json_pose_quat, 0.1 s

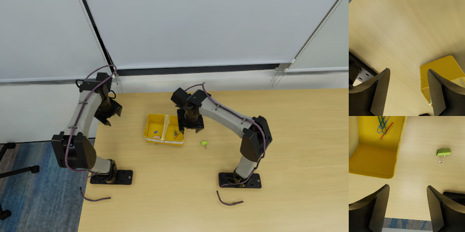R 201 -61 146, 12 4 -99, 12 -99 -2, 59. L 241 306 169, 11 17 -98, 82 -57 -1, 59. Camera -183 5 989, 48 1 -88, 3 -100 0
{"right": {"position": [0.201, -0.061, 0.146], "rotation": [0.015, -0.996, -0.061, -0.062], "gripper": 0.059}, "left": {"position": [0.241, 0.306, 0.169], "rotation": [0.049, -0.881, -0.462, -0.086], "gripper": 0.059}}

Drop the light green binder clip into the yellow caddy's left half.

{"right": {"position": [0.202, -0.117, 0.116], "rotation": [0.018, -0.988, -0.118, -0.098], "gripper": 0.060}, "left": {"position": [0.241, 0.306, 0.170], "gripper": 0.060}}
